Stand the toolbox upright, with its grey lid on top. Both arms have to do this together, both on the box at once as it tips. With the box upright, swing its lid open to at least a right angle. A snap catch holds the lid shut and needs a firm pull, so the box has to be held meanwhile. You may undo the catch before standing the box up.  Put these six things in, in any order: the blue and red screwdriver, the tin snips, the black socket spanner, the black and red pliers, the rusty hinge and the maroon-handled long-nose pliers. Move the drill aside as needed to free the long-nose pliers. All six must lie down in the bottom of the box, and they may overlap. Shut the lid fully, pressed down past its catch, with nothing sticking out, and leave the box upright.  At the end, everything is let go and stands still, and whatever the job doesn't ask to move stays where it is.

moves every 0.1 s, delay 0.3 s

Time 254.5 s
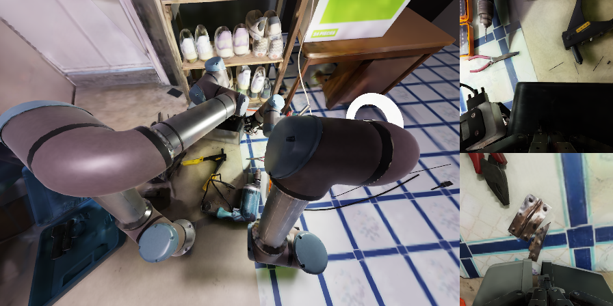C562 R519679387460589521487517402000 L502648377525597496406525522000

L498506497
L498506497
L498506498
L498506498
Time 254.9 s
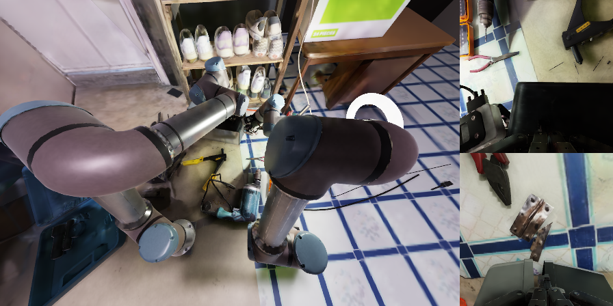C562 R519679388460589521487517402000 L502648377525597496406525522000

L498506498
L498506498
L498506498
L498506497
L498506497
L498506497
L498506498
L498506497
R506499497496502501500 L498500497499503501500
R510498494493504501500 L498495498500506501500
R514496493490506501500 L498490498501509501500
R512493492485509501500 L499487499503513500500
R500500500500500500500 L500500500500500500500
R500500500500500500500
R498501502503498500500 L500501500500497500500
